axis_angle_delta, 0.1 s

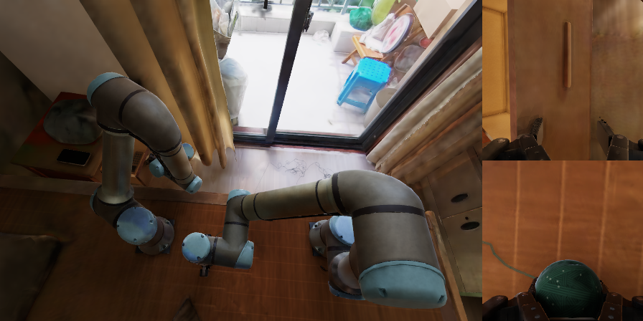R -81 130 394, 0 0 -100, -100 0 0, 62. L 377 473 260, 12 70 -71, -11 -70 -71, 64. Camera -163 21 1349, 47 -1 -88, 1 -100 2

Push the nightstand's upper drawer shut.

right position: 0.0 0.0 -0.7; rotation: 0.62 0.64 -0.45 0.1; gripper: 2.2
left position: 0.0 0.4 0.0; rotation: 0.98 0.06 0.17 0.1; gripper: 6.4
